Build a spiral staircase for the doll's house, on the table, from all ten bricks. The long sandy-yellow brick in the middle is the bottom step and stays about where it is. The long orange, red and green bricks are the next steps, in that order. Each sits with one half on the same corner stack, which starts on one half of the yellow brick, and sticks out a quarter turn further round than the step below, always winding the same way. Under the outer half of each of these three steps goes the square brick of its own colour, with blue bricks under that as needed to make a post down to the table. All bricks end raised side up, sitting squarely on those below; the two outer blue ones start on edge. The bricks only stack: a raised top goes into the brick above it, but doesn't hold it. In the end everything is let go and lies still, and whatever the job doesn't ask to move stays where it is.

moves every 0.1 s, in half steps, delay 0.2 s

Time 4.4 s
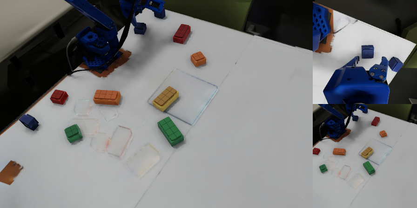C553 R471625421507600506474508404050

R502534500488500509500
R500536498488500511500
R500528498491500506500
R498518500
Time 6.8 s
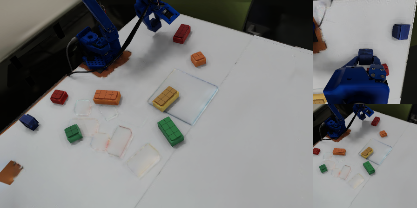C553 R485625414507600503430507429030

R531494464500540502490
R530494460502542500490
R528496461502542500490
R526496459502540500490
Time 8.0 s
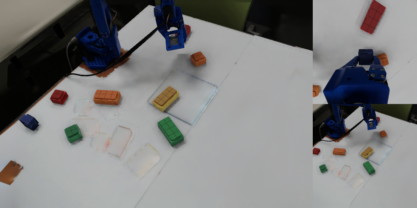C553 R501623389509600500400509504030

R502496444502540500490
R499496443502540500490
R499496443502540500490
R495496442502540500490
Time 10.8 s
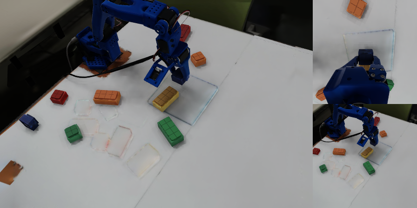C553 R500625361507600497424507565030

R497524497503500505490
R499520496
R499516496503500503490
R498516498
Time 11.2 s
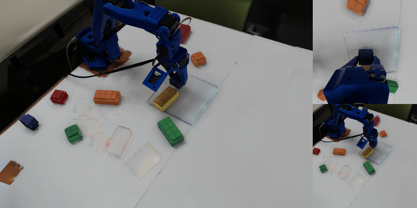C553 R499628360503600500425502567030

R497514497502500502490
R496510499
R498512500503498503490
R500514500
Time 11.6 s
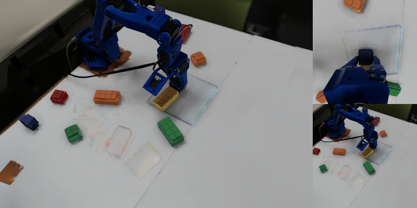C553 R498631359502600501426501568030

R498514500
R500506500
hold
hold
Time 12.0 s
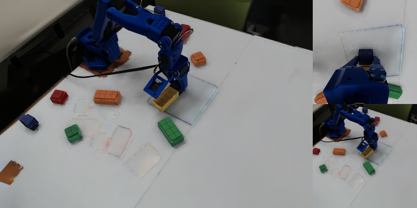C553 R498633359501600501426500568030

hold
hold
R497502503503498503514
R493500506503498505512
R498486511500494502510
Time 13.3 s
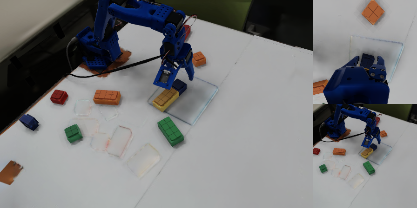C553 R502628366500600501408499539043

R521490528499462496500
R519492529500462498500
R519492529500462498500
R517492531500462498500
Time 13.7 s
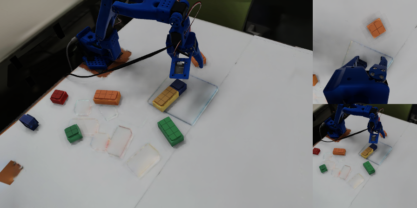C553 R506625371502600500401502512047

R515494531500462500500
R515496531500462498500
R515498529500464498500
R509498521500478498500
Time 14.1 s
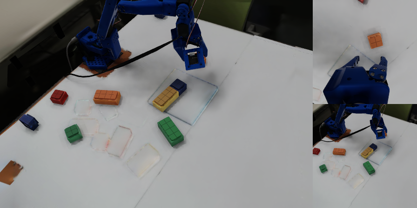C553 R509624377502600500401502484047

R507500515500484498500
R510502516500480498500
R508504519500480498500
R510502516499482496500
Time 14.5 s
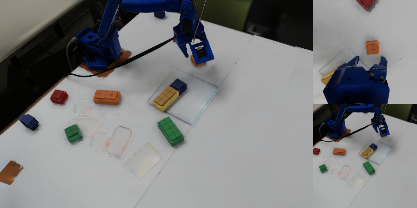C553 R510625380503600500405503469047

R507502511500488500500
R504506507
R505508505
R501510504500498502500
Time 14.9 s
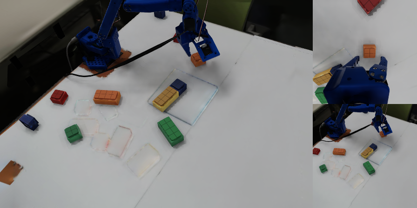C553 R512626382504600500408504462047

R501506504
hold
hold
hold
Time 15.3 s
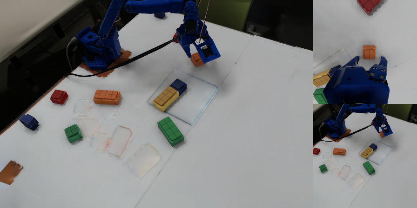C553 R512627382503600500408503461047

hold
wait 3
R502510500500500502500
R502518502
R500516502
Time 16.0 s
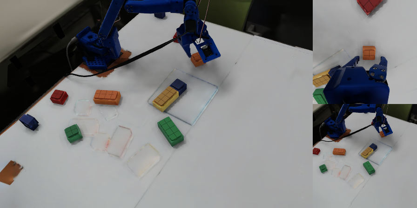C553 R512628382502600500408502461047

R498514502501500504500
R500516500
R500518500
R500510500
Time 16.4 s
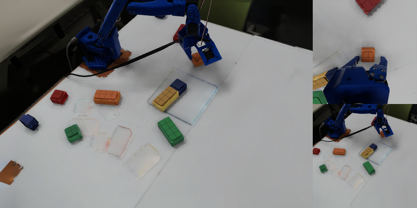C553 R512631382501600500408501460047

R500508502
R502510502
R500508500
R498504500
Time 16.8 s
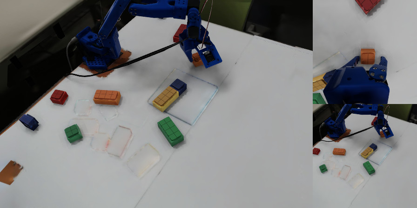C553 R513633383501600500408501460047

R500502500500500500460
R500502500500500500460
R498502500500500500465
R498502500500500502471
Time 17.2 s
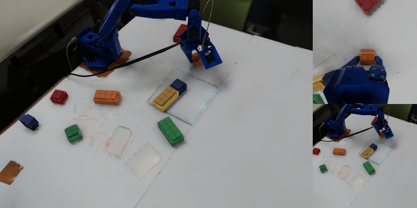C553 R513633383501600500408501460030

R500500500500500500471
R498502500500500500471
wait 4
R499478486499500496490
R495458470499500494490
R493460448498492492490
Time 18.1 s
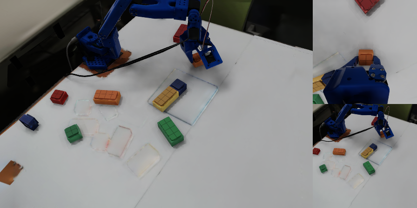C553 R513633383502600500409502459030

R493468432496484491490
R496474444496488493490
R489482443497486495490
R481490435497480497490
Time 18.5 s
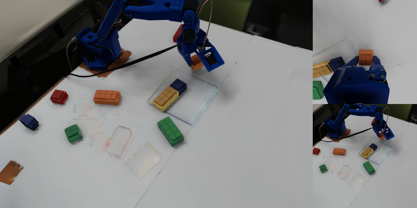C553 R511627373505600499414504450030

R481492441498488498490
R479492443498486498490
R474494440496482499490
R475496444496486499490
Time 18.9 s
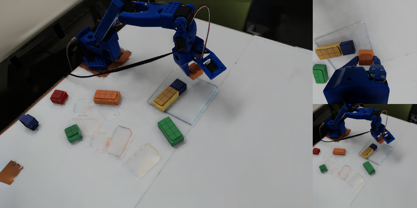C553 R508624361508600497423504436030

R476500456498488500490
R476504464498492500490
R479502470498494500490
R484500475498494500490
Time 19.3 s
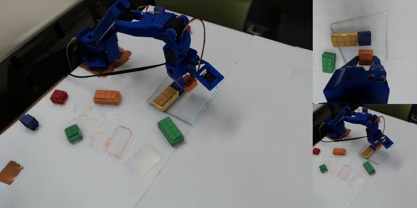C553 R504624352509600495430503429030

R485502479498494500490
R488502482
R488502484500498500490
R493502489
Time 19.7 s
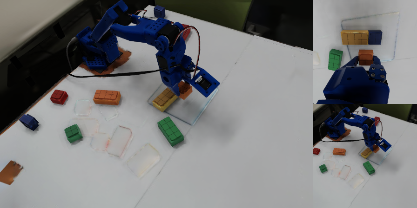C553 R501624348509599495433502426030

R495506495500500502490
R496512499503500503490
R496514499
R495508497
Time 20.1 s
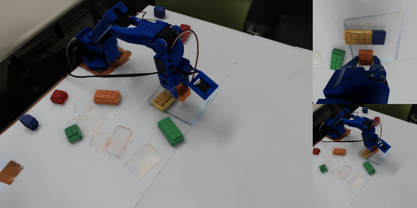C553 R500625347508600495434502425030

R495504497
R496502499
R496502499
R497500497
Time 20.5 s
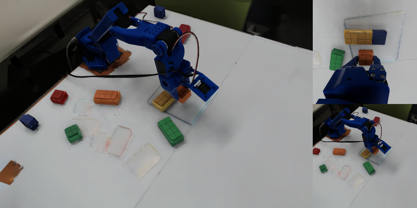C553 R500626347508600495434502425030

R497500497
hold
hold
hold
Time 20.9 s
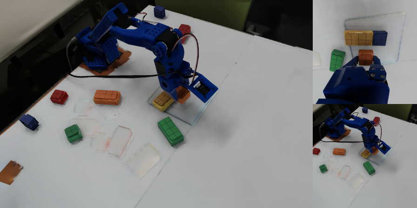C553 R500626346508600495434502425030

hold
R500512500503502503490
R502522500503506503490
R502518500502506502490
R498514502503502503490
R497516503505502505490
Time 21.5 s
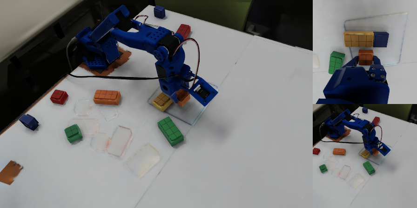C553 R500628346507600496434502425030

R497518503505502505490
R498512502
R500510500
R500514500502502502490
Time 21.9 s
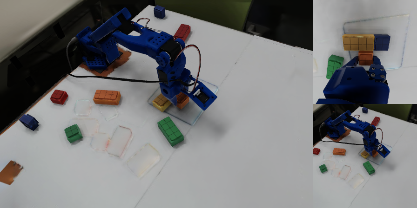C553 R499631347503600499434502425030

R500512500
R498510502
hold
hold
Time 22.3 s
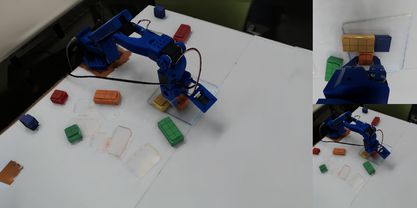C553 R499633347503600500434502425030

hold
R500502500500502502514
R498502500500502502512
R494490501500504500510
R491472498
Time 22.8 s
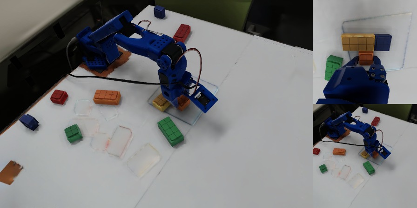C553 R500633347503600500433502425039

R512460516492492492500
R533456536486480485500
R540466549483474479512
R539478557483472479512
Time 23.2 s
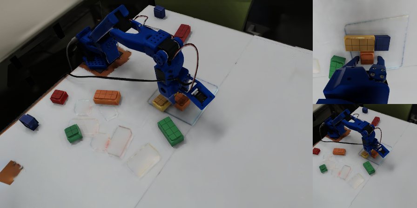C553 R500628349507600497435502424041

R534486562485470481508
R535486564487470478500
R529488567489470478500
R526488568488470476500
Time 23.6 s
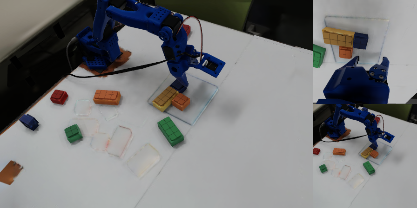C553 R508626361523597489453501412052

R520490571491470477500
R518490572493470477500
R514490571492468475500
R510492572494468475500
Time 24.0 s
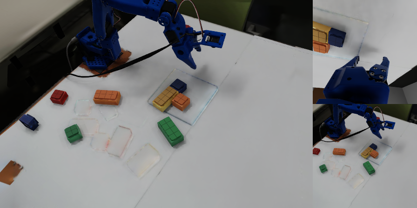C553 R513625375541591489473501404052

R504492573495468477500
R502492571495466479500
R498492572497466476500
R494494573498466474500
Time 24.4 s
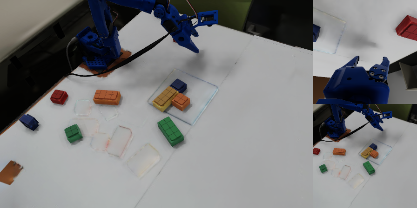C553 R514624389557582497494501400052

R488494572499466476500
R485494571501468477500
R481494570503468477500
R476494569503466477500
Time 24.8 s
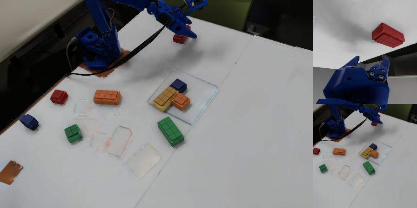C553 R513623404570571511516500401052

R474494567505468476500
R472494566505468478500
R465498561506468480500
R460500560506468480500
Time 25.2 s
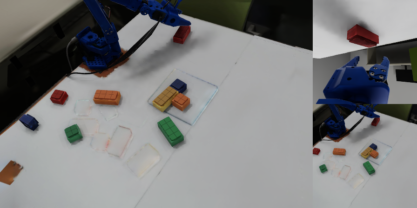C553 R508623417576558530537500407052

R457502557508468482500
R458500552508468482500
R470506531502480491500
R473506525503484493500
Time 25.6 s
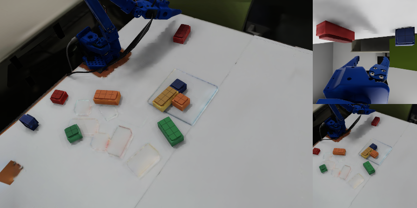C553 R501621429576541551556499417052

R469502527504480491500
R469506527503480493500
R478504519501486494500
R479508515499488496500
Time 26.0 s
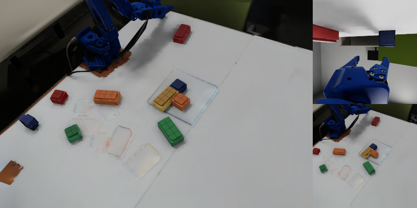C553 R496620435572533561565499424052

R482506512501490496500
R482510510500490498500
R484508510500492498500
R484508512500490498500
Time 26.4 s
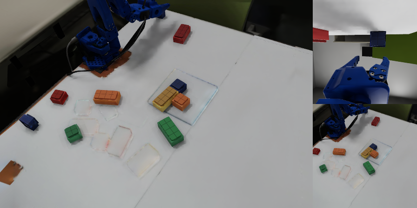C553 R493621437569529566569498428052

R484506510502492498500
R486506509500492498500
R491506504
R496504501
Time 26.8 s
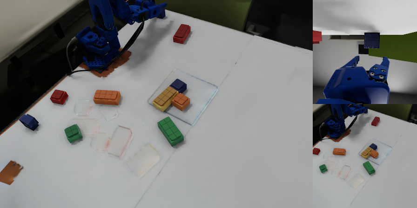C553 R491622439566527570573498431052

R496504501
R497502503
R497502503
hold
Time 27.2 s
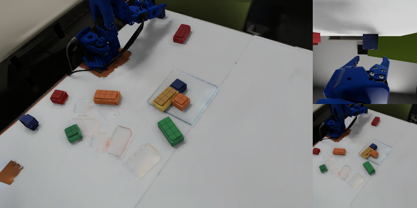C553 R490622439566527570573498432052

hold
hold
hold
hold
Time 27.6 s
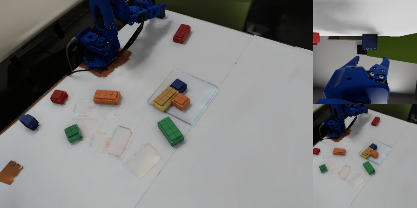C553 R490622439566527570573498432052

R500512500
R500522500
R500522502
R503514503
R501512504
R501514504
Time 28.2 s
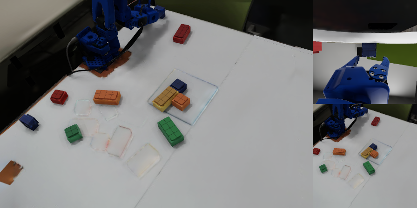C553 R489627439565530570574498432052

R501512504502498498500
R501510504
R499508504
R501504504
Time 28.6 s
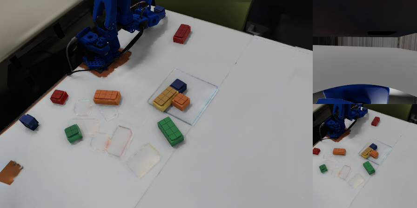C553 R489630439565530570574497433052

hold
R503498503503500497460
R501496504503500497460
R500498502502500500460
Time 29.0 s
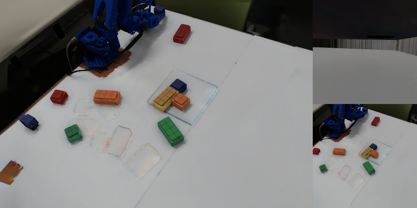C553 R489631439564529571574497433041

R503498503502500500471
R503496503502500500471
R500496502502500500471
hold
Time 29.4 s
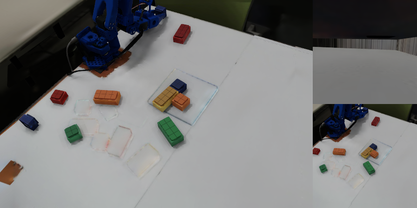C553 R489631439564529571574497433031

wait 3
R506484492498504500490
R511468485495508503490
R514460480497512505490
R518462478497514505490
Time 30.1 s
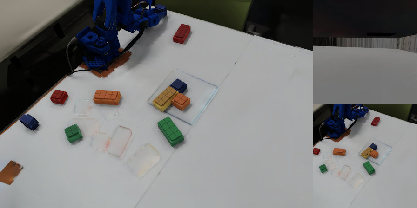C553 R489628439564531570574497433031

R523472472493516506490
R527478467494520508490
R532482458490524512490
R535482455490526512490
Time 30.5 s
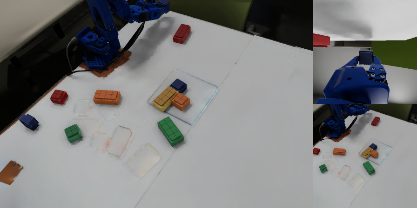C553 R493623434569540561567498426030

R534482451495530513490
R533486447496532517490
R530488444494532518490
R526490443494530518490
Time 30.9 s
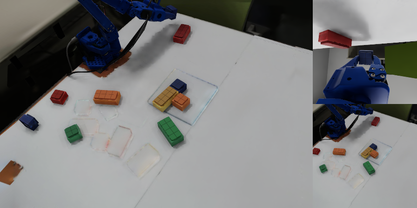C553 R498623424571556542552498414030

R522490442494530518490
R520492442494530520490
R514496442495530522490
R509500441495530524490
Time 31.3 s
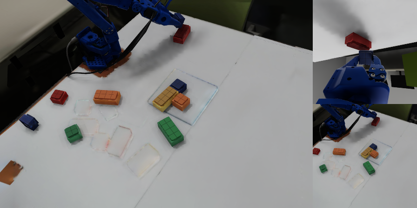C553 R503622412568570523533499406030

R507500439497532525490
R505500439497532525490
R499502439500532527490
R497502439500532527490
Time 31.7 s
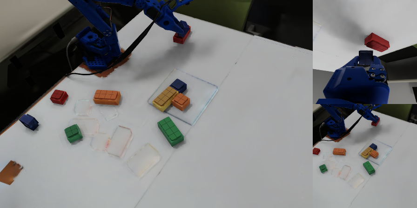C553 R504621400559581507513500401030

R493502442501530524490
R489502443503530524490
R485502444504530526490
R485502444506530525490
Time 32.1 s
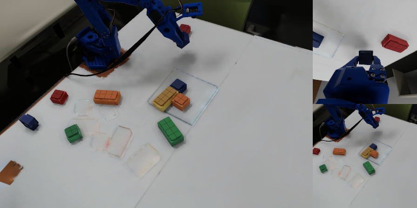C553 R503622388543590497492500400030

R482502447508532527490
R480502447508532525490
R476502448510530524490
R473502451510530524490
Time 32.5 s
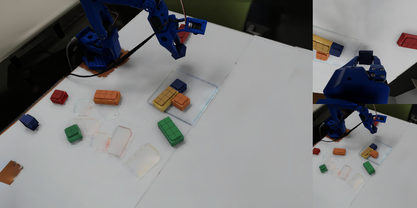C553 R499621378524597494471501404030

R471502453511530522490
R470502456513530522490
R466502458513530522490
R467504464513528520490
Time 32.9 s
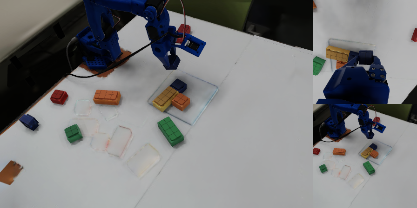C553 R494621368507600498452501412030

R478502474509520514490
R483504479508516510490
R482506482508516510490
R482508484508516508490
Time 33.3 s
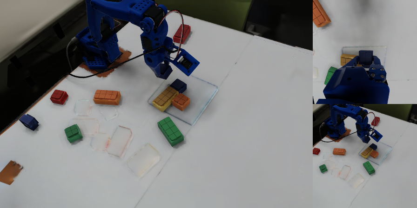C553 R489621363496600505440501420030

R484506485506512507490
R485504489506510507490
R490502492503508505490
R495508495503506505490
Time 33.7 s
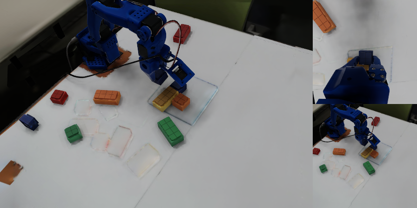C553 R486622360492599509434502425030

R497514497505504505490
R499514496505502505490
R499508496
R498504498
